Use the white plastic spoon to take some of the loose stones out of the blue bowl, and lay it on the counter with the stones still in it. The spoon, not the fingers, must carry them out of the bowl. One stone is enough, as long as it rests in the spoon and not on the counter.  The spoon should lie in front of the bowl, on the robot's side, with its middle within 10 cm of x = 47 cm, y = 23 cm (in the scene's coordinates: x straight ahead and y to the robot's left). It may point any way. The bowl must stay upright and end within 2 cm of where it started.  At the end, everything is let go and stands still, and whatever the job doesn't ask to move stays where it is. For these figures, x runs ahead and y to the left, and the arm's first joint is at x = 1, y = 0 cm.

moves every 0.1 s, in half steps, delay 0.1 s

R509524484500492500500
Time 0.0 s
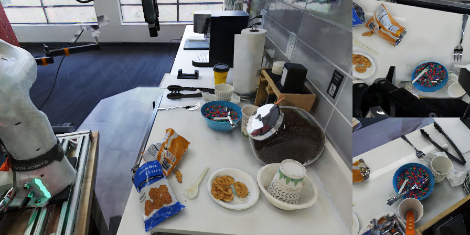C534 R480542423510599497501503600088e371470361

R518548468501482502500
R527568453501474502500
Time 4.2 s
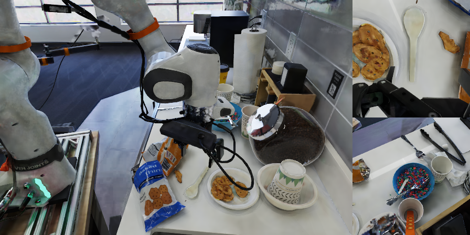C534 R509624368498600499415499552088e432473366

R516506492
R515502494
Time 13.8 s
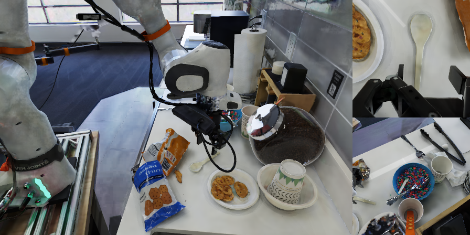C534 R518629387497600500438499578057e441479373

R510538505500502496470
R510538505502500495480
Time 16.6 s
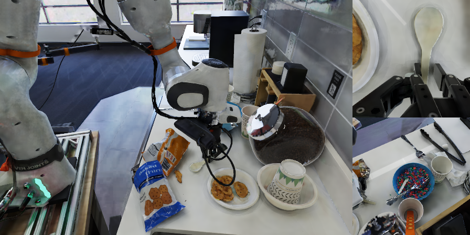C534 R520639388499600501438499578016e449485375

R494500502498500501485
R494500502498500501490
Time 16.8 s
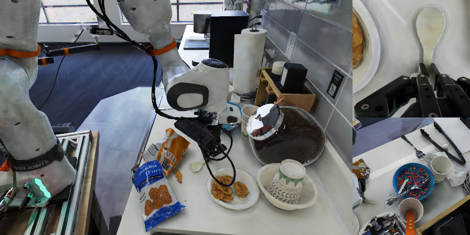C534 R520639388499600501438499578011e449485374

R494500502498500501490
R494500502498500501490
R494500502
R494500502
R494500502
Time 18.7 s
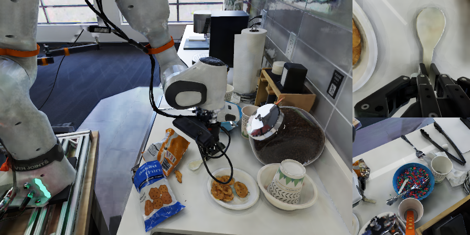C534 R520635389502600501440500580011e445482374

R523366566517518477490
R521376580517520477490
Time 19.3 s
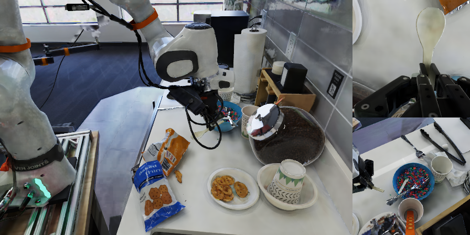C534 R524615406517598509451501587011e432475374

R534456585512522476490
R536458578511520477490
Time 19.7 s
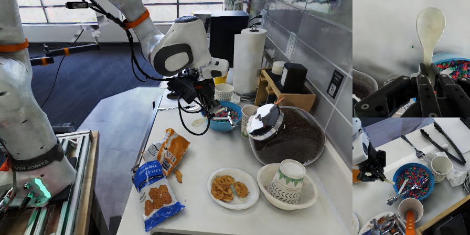C534 R526611418527596511461501592011e430474377

R554466570511518477490
R564472574510520475490
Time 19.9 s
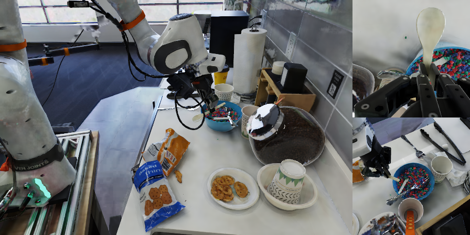C534 R527608424533594511465501594011e430474379

R576476578509520473490
R576482572508518476490
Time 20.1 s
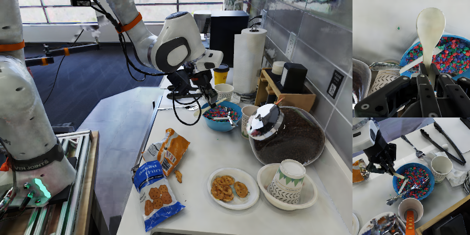C534 R530606428538592512470500596011e429475383

R586490577507516474490
R595496578507516472490
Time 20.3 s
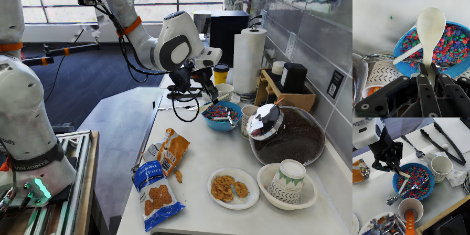C534 R533606433543590512475499597011e429477388

R588498565503514473490
R590508564501512474490
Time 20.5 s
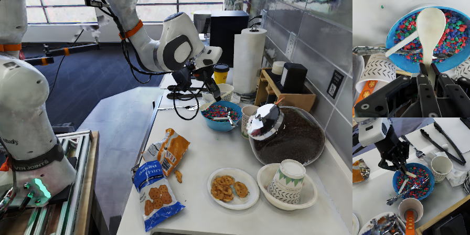C534 R537606437548587511479499598011e429480394

R586514559502510476490
R585516556502510476490
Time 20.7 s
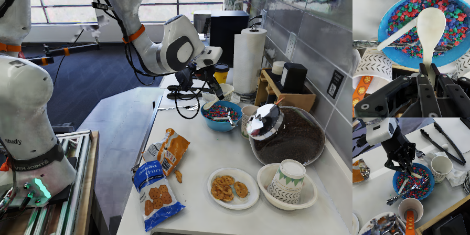C534 R540607441552585510482500598011e430483400

R573512541501508480490
R565512537500506483490
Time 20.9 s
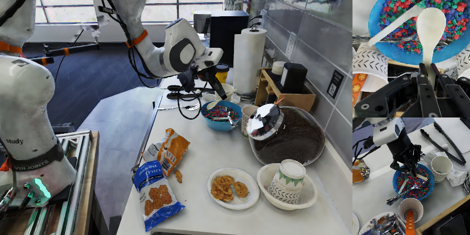C534 R544609444556583509485500599011e430487406

R558510534501504485490
R554508531501502487490
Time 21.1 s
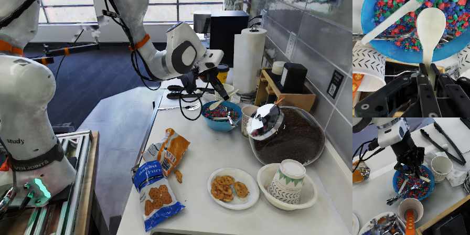C534 R546610445557581508486500599011e430490409

R549508529501502487490
R546506526502502489490
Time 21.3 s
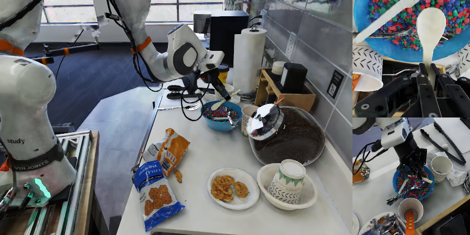C534 R547611446559581507487501599011e431491411

R543506524502502489490
R541506525500502489490
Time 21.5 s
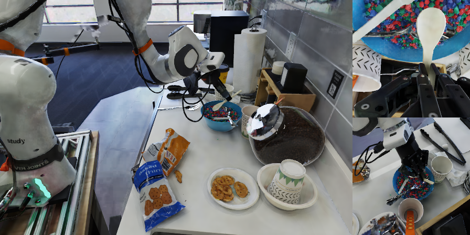C534 R549612447560580507488500599011e431494413

R540504526500502489490
R537502525501500491490
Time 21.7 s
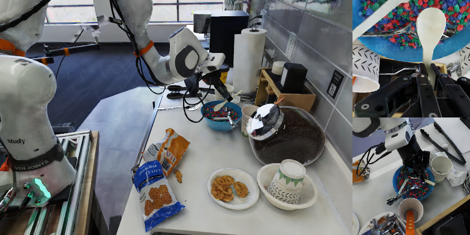C534 R550613448561579506489501599011e431495415

R532500522501500491490
R530496517502500493490
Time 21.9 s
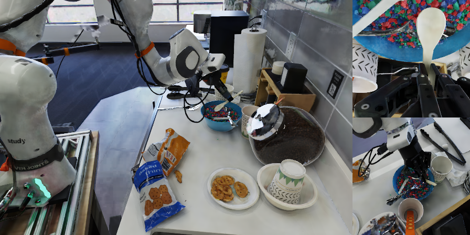C534 R551614449562579506489501599011e431497416

R526494514502500493490
R525494514502498495490
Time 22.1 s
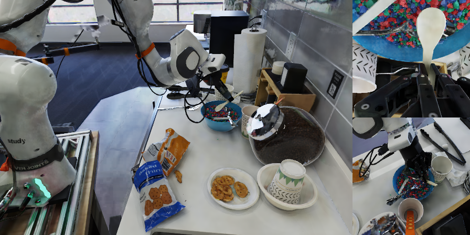C534 R551614449562578506489501599011e431497417

R522494513502498495490
R519496512
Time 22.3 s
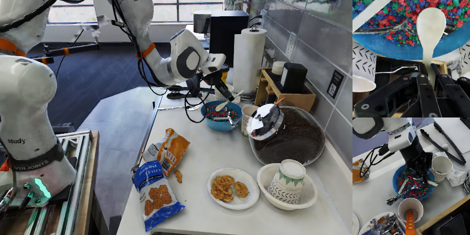C534 R552613450563578507489500599011e431498417

R515500507
R510500503
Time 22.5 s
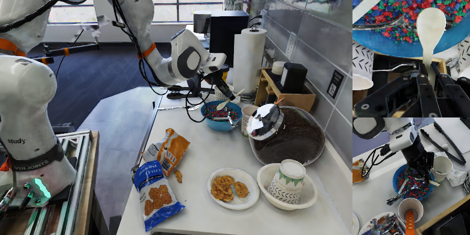C534 R553613451563577507489500599011e432499417

R506500498
hold
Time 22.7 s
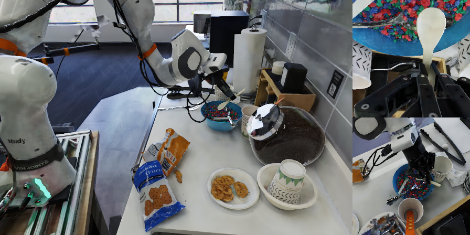C534 R554613451564577507489500599011e432499418

hold
hold
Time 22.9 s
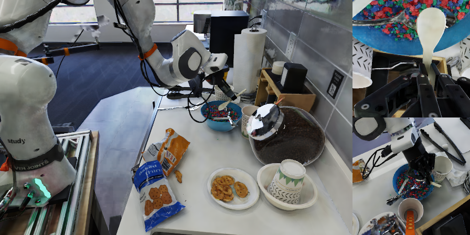C534 R555613450564576507489501599011e432499418

R494500502
R493500505
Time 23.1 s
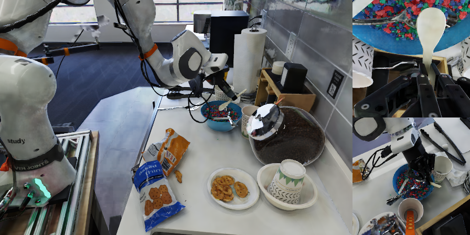C534 R555613450564576507488501599011e432499418

R494498502
R496498501
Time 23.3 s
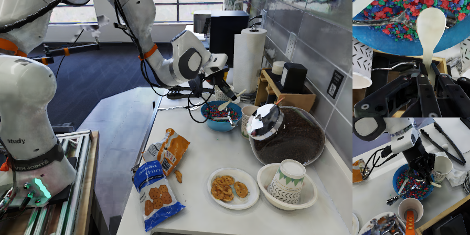C534 R555613450564577507488501599011e432499418

R497496499
R497496499
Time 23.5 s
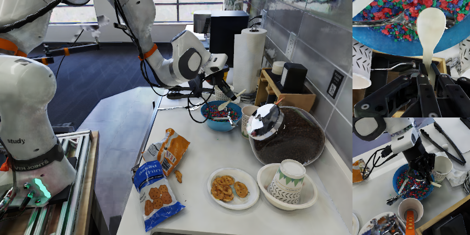C534 R555613450564577507488500599011e432499418

R497506499
R496516500
R496524500
R497532497
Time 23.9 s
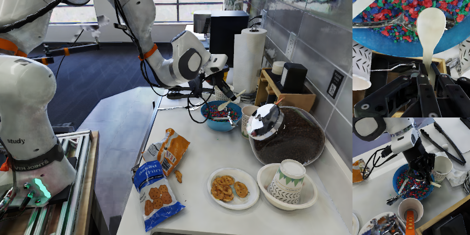C534 R554614451563577508488500599011e433499418

R494530496
R492528495
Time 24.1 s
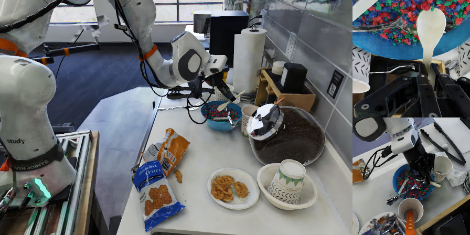C534 R554615451563577508488500599011e433500418

R487522494
R481518494
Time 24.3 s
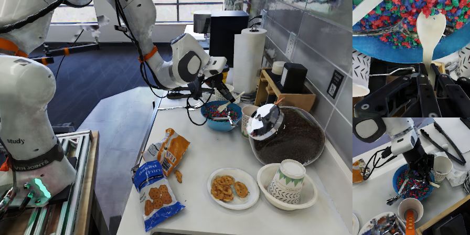C534 R553617451563577508488500599011e433500418

R474514493
R467512493
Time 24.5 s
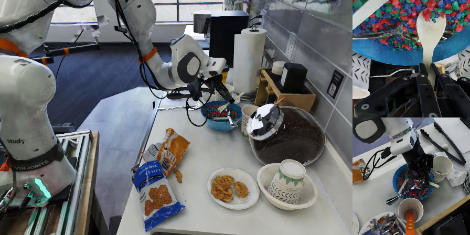C534 R553617451563577508488499599011e433501418

R465510492
R462508491
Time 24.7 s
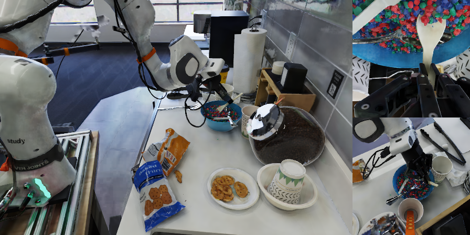C534 R551618451563577509488499599011e432501419

R462506489
R461504487
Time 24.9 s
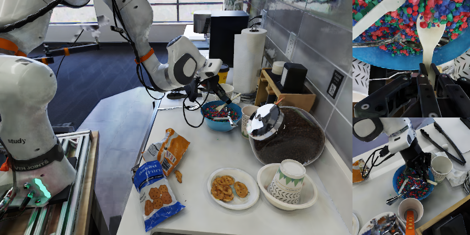C534 R549618451563577509487499599011e430500420

R468498489497502503490
R474490488496502508490
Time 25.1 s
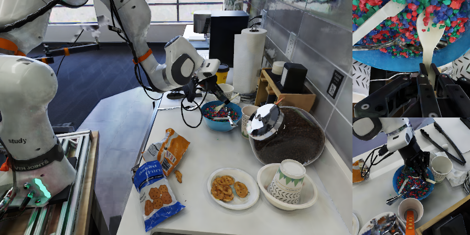C534 R548618451563577509487500599011e430500420

R483486489496504517490
R488484490495502526490
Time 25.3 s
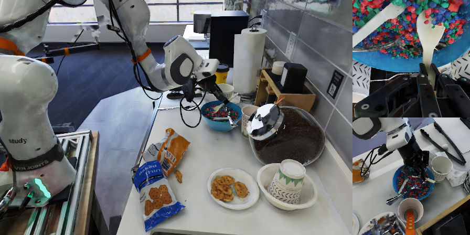C534 R547618450562578508488500599011e429499419

R495482493494502534490
R506480493494500541490
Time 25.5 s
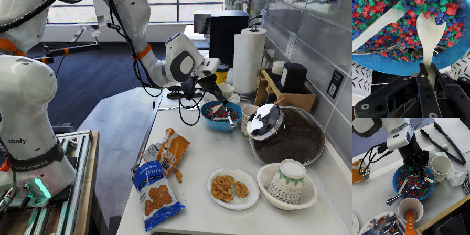C534 R545618450556583507489500599011e432496414

R514478493493500543490
R514482493493498545490
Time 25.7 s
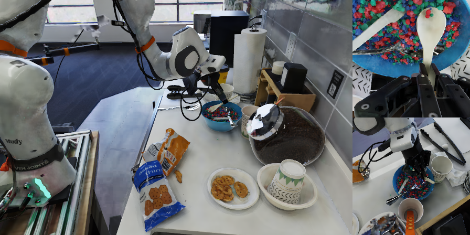C534 R546617450547588506489499599011e437492407

R512492493493500545490
R507504497492500546490
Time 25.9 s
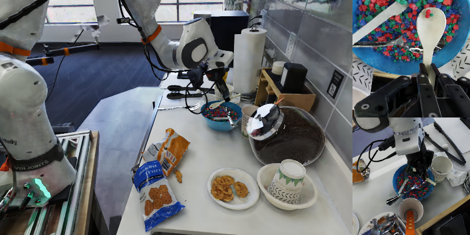C534 R548615450539592505488499599011e440491402

R504514500492500546490
R503520503492502548490
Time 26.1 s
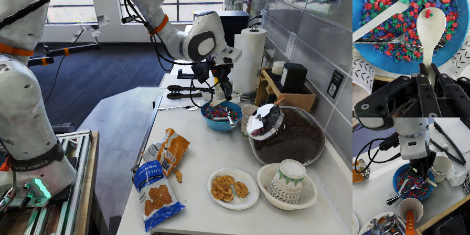C534 R548613449526596504487499599011e443490398

R507528502492502548490
R511534500490502547490
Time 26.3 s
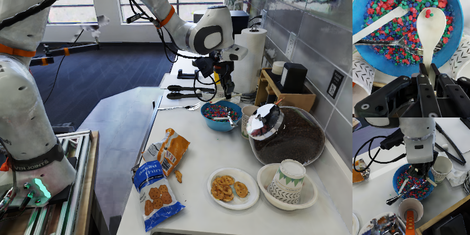C534 R547611450514599503487498599011e446492397

R513536500491502533490
R513538501493504520490
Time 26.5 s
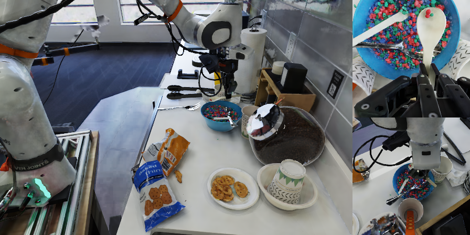C534 R548611449504600502487498599011e449495396

R507538502493504511490
R500534500494504507490
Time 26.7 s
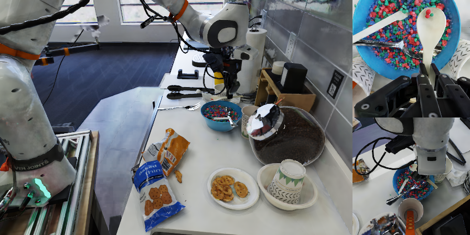C534 R549612450503600502487498599011e451497397

R497530497494504507490
R498526494494504507490
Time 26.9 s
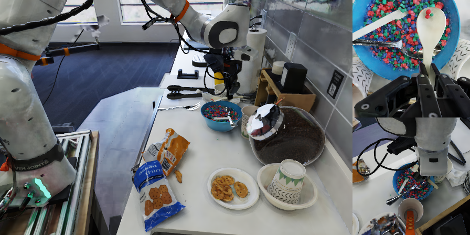C534 R549614450501600502487499599011e452498397

R500522494495504504490
R502516495
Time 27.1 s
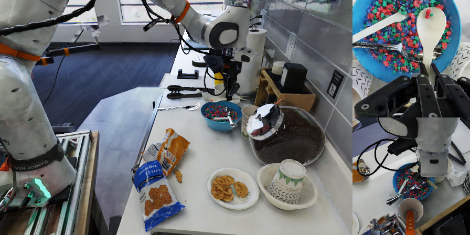C534 R548615450500600501487499599011e453499398

R502508495
R502500495
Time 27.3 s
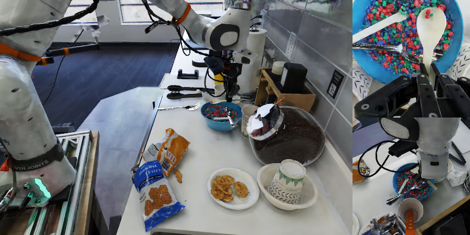C534 R549616450499600500487500599011e453500398

R501496497
R497494499
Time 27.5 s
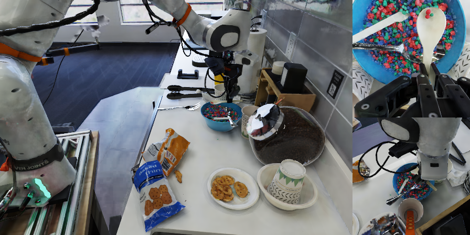C534 R549617450499600500488500599011e454501398

R496496501
R496498500
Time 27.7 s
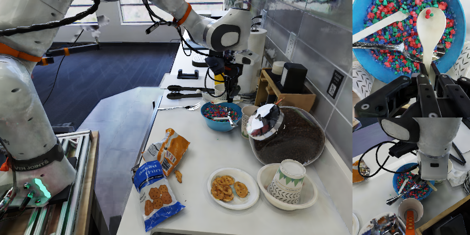C534 R549616450499600500489500599011e453501398

R496498500
R497498499
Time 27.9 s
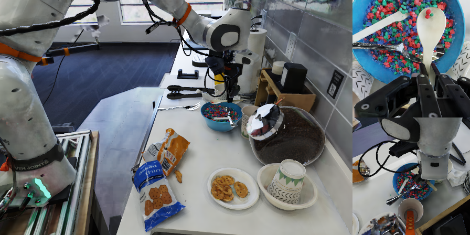C534 R549616450500600500489500599011e453501398

R497498497
R497498497
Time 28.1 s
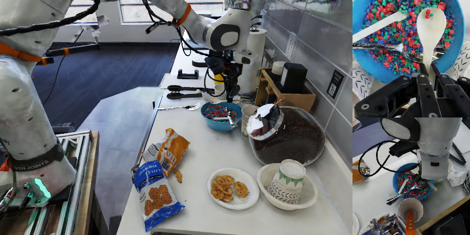C534 R549616450500600499489500599011e453500398

R497498497
R467498493
R437498492
R424498490
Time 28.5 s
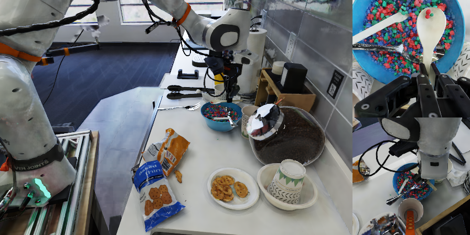C534 R547617450499600499489501599011e452499398

R408494488
R402490483
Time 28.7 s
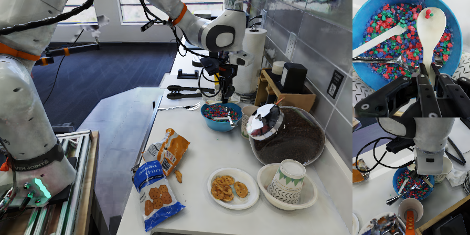C534 R541617450498600499489501599011e450496398

R408490481
R405490480
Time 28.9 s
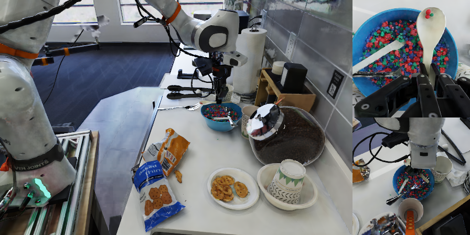C534 R536617449497600499489501599011e447494397

R401490480
R408490483
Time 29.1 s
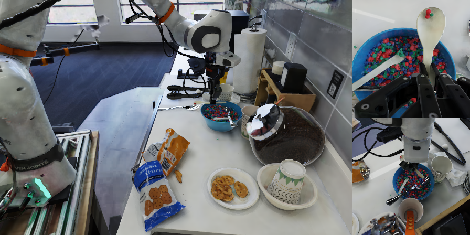C534 R528617448497600499489501599011e443489396

R406490484502498495490
R405488485502498495490
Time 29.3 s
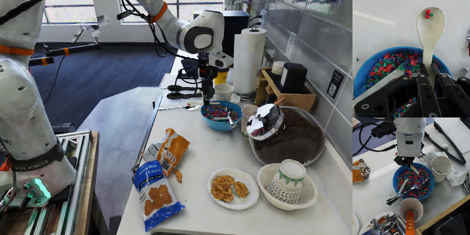C534 R521617447497600498489501599011e440486395

R412490486502498495490
R408494488502498493490
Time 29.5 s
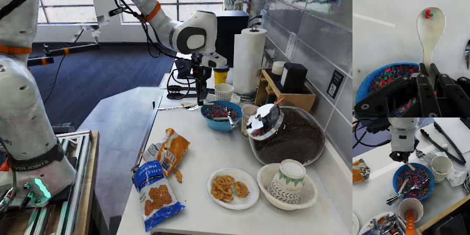C534 R517617446497600498489501599011e437484394

R406500488502498493490
R424500492504498492490
